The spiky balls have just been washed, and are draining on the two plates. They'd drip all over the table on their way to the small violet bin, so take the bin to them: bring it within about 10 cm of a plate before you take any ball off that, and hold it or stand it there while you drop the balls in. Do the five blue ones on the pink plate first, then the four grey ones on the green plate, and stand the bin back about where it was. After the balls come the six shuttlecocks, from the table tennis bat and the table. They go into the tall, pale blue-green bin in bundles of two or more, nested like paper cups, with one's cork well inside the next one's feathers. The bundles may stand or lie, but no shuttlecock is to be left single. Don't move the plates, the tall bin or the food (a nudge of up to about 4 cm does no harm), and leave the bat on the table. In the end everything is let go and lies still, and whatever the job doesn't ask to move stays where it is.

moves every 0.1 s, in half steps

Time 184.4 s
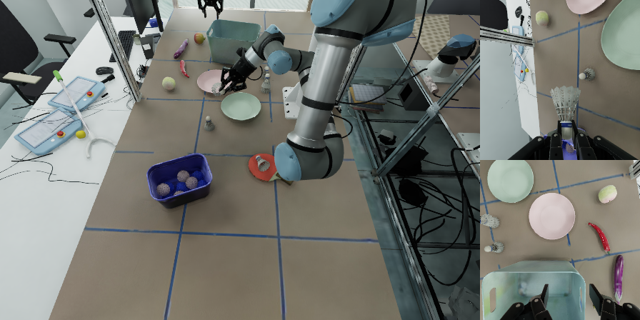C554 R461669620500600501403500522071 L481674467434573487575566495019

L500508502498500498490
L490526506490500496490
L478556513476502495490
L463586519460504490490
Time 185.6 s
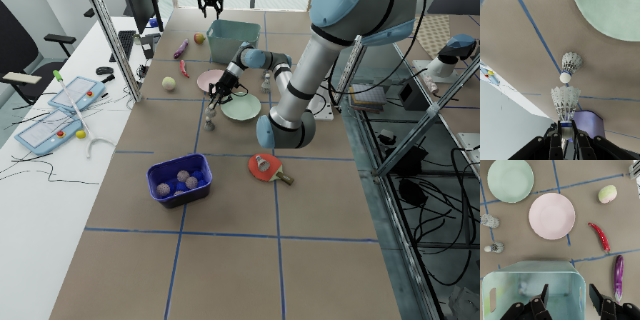C554 R461669620500600501403500522071 L466705475446561442583529453019

L465524537427504467490
L473508533439502470490
L481500525455502478490
L489494516471502485490
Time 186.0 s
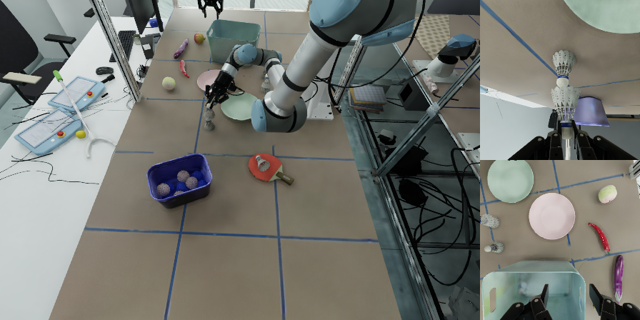C554 R461669620500600501403500522071 L462708479452550428585505447019

L492494510484500493490
L496494506492500496490
L496494504
L498496504
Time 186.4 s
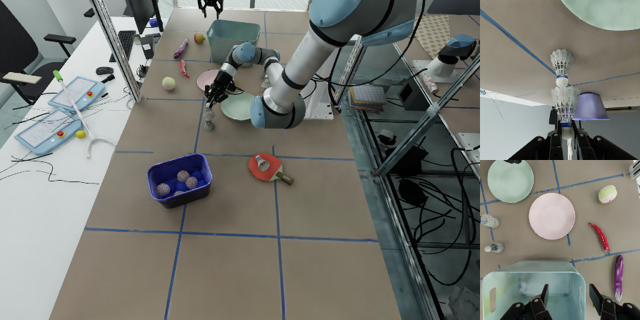C554 R461669620500600501403500522071 L462708480453547425585500447019

L498496502
L498496502
hold
hold
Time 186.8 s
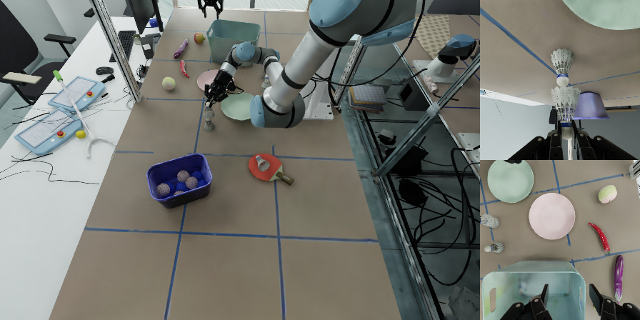C554 R461669620500600501403500522071 L462707480453547425585500447019

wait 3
L500514500
L498526498
L496538498
L496546496
L496550496
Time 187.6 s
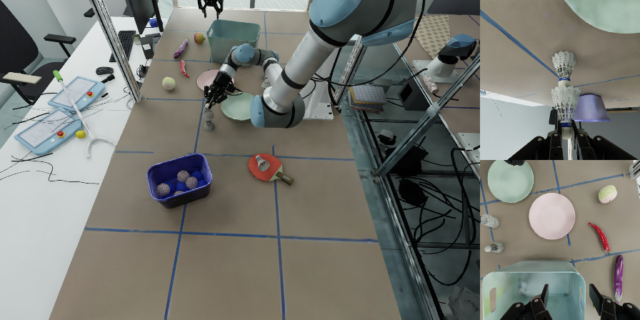C554 R461669620500600501403500522071 L461710480453547425585500447019

L498552496
L498552496
L498554496
L498554496
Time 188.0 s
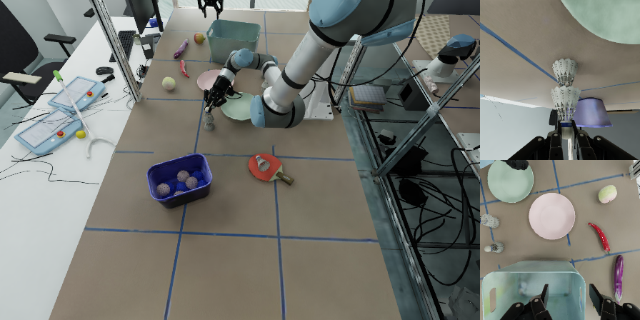C554 R461669620500600501403500522071 L460716480453547425585500447019

L498552496
L500542498
L502530500
L502520500500500500533
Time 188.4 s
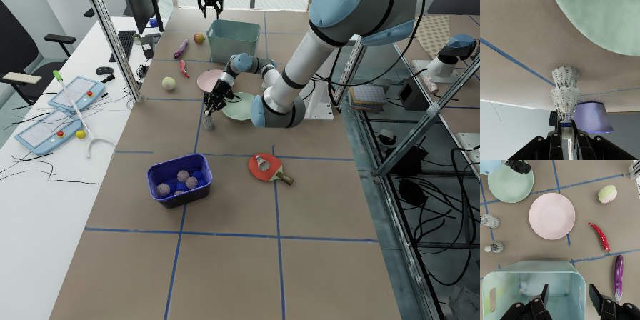C554 R461669620500600501403500522071 L460721479453547425585500447019

L502512502500500500533
L502510502500500500533
L502506502500500498533
L515484519500500498526
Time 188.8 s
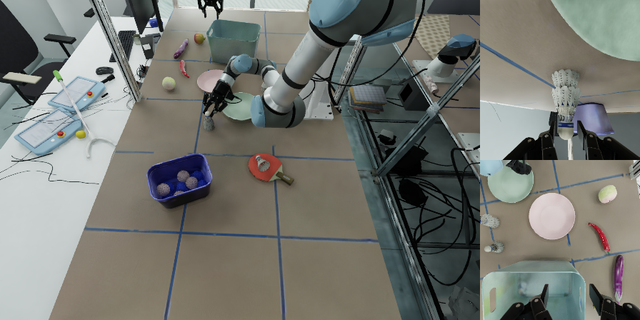C554 R461669620500600501403500522071 L460722479453547425585500447046

L525460537500500498511
L549430526
L567406513
L575402483
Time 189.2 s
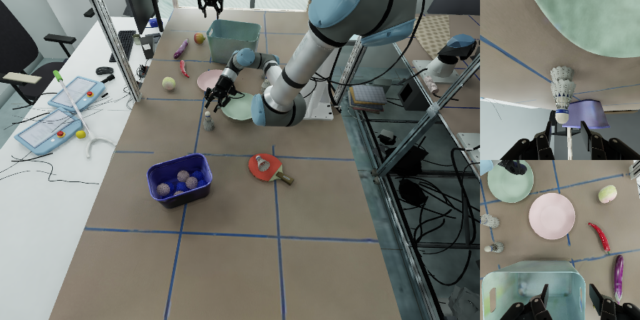C554 R461669620500600501403500522071 L464715483453547425585500447052

L579406459
L558432458
L541456466
L523476477
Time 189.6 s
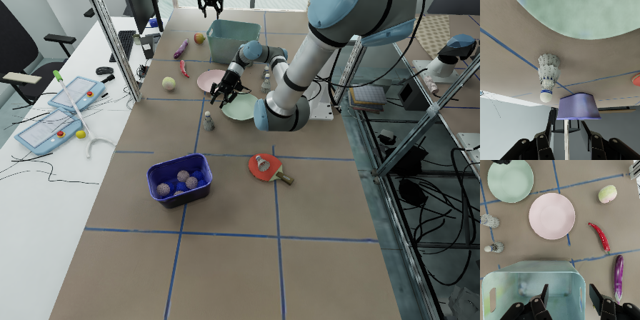C554 R461669620500600501403500522071 L472706479453547425585500447052

L512488488
L508494492
L504498496
hold
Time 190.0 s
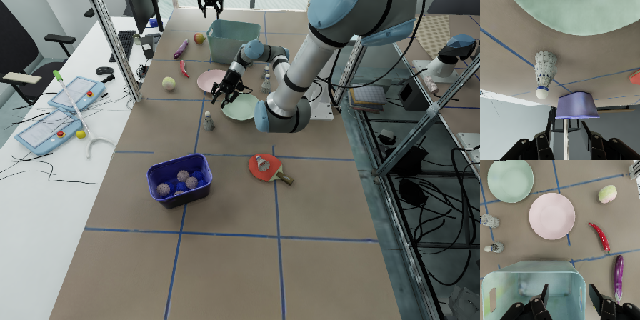C554 R461669620500600501403500522071 L473705477453547425585500447052

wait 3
L504508492502496500500
L523526463506486500500
L551552420512470498500
L585578373518450497500
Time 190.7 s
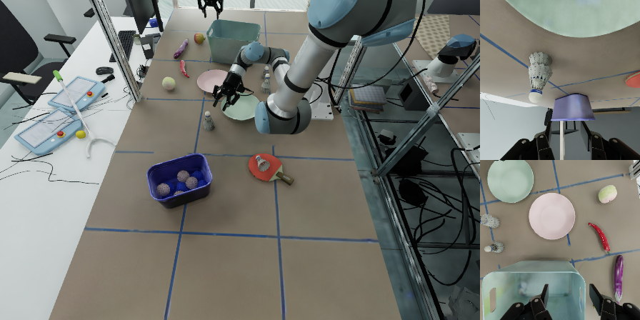C554 R461669620500600501403500522071 L476708473458549424588500452052

L620596335524432495500
L651604310528414495500
L624580349522430497500
L640574349520422497500
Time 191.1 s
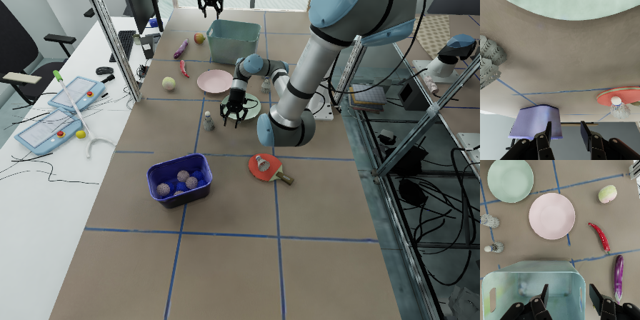C554 R461669620500600501403500522071 L492720453483558420598502480052

L653566354518418499500
L665560356516412499500
L667548368514410499500
L648534390510420498500
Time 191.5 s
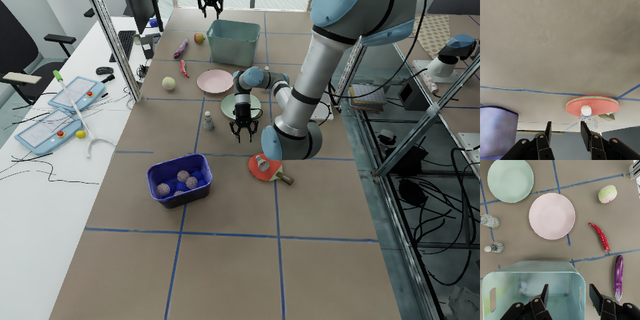C554 R461669620500600501403500522071 L511728436511563423599501515052

L615520422508438498500
L574510451504458500500
L543504472502476500500
L521502485502488500500
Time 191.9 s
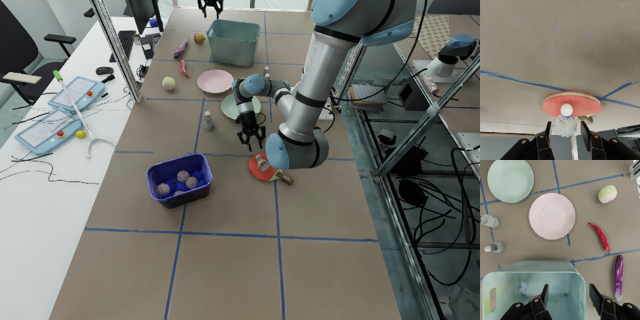C554 R461669620500600501403500522071 L522730428527564428594500535052

L508500494502494500500
hold
hold
hold
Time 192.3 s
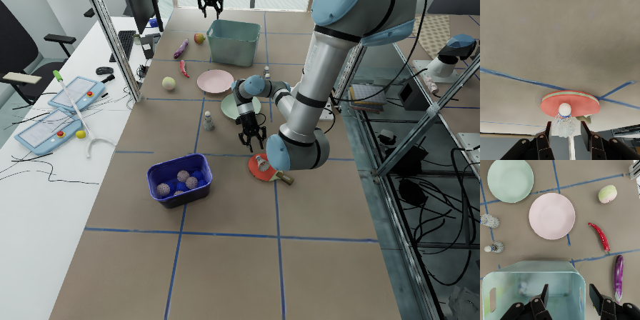C554 R461669620500600501403500522071 L523730428528565429593500537052

hold
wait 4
L504510494500500500495
L506520488500500500495
L509530482500500500495
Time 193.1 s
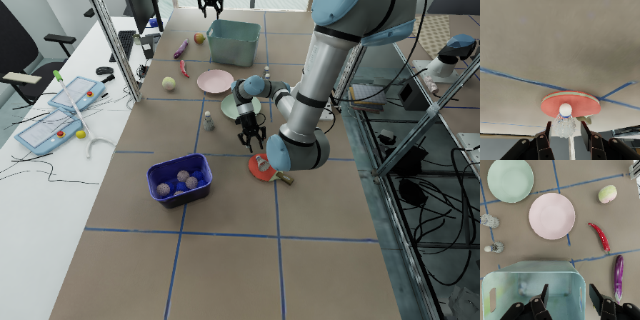C554 R461669620500600501403500522071 L522731427528565430593500537050

L513536475
L515540473
L515542473
L515542473
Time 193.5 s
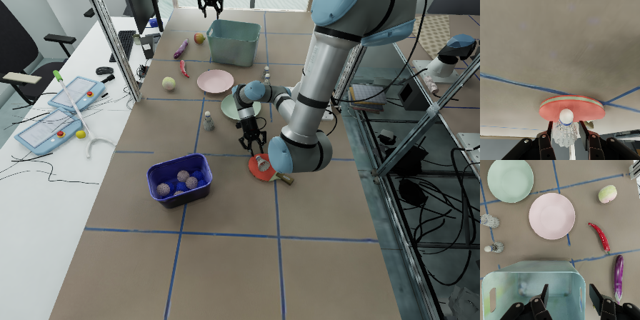C554 R461669620500600501403500522071 L523735424528565430593500537047

L511534478
L509524486
L508516490
L506510496498500500460
